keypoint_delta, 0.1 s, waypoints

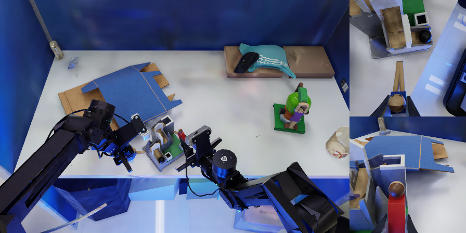R 31 757 437, -59 16 79, 80 1 60, 14. L -126 731 379, 42 88 23, 49 -1 -87, 14. Camera 854, 0 82 57, 100 0 0

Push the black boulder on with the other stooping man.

R500498500511500508489500492 L500500500493500512506500488
